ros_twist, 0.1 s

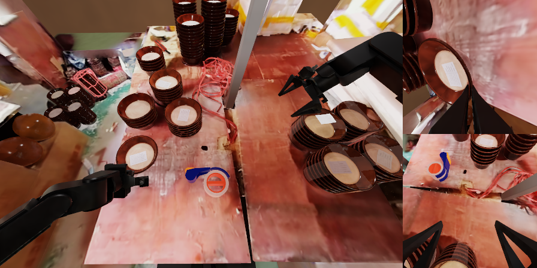R 556 -284 229, -9 60 -79, 99 14 0, 99. L 343 287 93, 49 -4 -87, -87 0 -49, 5. Base. Camera 217 28 599, 50 0 -87, 0 -100 0

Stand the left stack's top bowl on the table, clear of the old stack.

right_twist: {linear: {x: 0.000, y: 0.000, z: 0.000}, angular: {x: 0.00, y: 0.00, z: 0.00}}
right_gripper: {position: 0.099}
left_twist: {linear: {x: -0.011, y: 0.019, z: -0.080}, angular: {x: 0.09, y: 0.01, z: 0.04}}
left_gripper: {position: 0.000}
cmd_vel: {linear: {x: 0.000, y: 0.000}, angular: {z: 0.00}}
